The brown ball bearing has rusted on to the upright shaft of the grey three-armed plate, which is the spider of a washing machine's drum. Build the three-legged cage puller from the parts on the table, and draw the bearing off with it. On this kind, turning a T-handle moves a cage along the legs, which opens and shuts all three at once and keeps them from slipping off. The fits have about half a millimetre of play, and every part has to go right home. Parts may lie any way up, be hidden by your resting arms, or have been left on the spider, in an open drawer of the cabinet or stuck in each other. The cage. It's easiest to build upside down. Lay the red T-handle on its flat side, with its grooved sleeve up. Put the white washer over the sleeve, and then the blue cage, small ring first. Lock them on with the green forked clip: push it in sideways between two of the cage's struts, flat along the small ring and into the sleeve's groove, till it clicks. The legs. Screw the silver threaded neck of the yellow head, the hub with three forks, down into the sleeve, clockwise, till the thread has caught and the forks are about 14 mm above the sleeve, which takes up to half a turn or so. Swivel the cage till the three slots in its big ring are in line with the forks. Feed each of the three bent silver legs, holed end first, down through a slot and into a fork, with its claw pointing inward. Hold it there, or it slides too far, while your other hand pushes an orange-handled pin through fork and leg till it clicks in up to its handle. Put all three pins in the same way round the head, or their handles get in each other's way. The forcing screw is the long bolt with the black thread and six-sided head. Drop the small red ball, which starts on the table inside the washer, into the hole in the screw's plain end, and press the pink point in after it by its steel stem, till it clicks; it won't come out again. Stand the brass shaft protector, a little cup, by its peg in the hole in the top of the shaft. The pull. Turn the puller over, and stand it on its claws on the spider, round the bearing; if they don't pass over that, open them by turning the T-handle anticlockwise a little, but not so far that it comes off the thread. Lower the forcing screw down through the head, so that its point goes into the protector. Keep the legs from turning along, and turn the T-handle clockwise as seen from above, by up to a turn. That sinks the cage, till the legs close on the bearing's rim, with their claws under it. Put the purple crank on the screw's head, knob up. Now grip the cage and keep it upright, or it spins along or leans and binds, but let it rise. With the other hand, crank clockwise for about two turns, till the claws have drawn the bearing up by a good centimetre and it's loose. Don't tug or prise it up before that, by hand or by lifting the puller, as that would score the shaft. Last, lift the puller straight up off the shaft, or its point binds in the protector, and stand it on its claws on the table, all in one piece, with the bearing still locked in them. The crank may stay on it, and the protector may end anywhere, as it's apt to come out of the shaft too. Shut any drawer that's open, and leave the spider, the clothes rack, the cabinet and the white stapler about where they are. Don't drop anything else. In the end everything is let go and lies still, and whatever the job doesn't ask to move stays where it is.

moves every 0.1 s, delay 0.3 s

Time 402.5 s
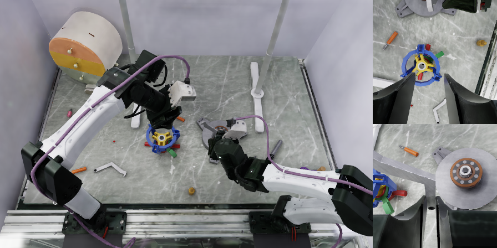C559 R530710361479536591595529511013 L498679360563577513521499402044

R481462507517503510490 L512487504505500492500
R480466504516502509490 L510488502504500493500
R480469502514501508490 L509489501504501494500
R483469502513501508490 L508489500504501495500
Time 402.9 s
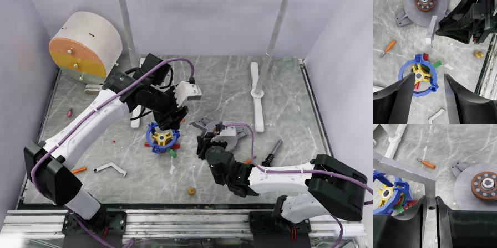C559 R521706362477520595594529516013 L502680360566574514524498403044

R486468502512502508490 L507489499503502495500
R486469502511501508490 L504491499503501496500
R486471502510501508490 L502492499502501497500
R485471502509501508490 L501495499
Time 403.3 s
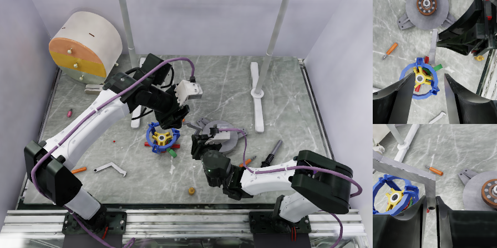C559 R517705362476512596594528520013 L504679361567572516524499403044

R486472501508501508490
R488472501507501508490
R490472502506501508490
R491473502505501508490
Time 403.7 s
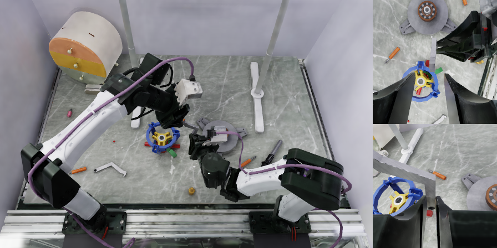C559 R514704362476506597594526522013 L505677361570569517523500403044

R492475502504501508490
R492476502504501508490
R493479501504500507490
R496485500503500504490
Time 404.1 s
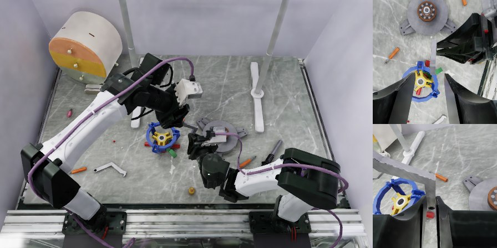C559 R514702362476504597594527522013 L505676361570569517523500403044

R499492500
R500496500
R500498500
hold
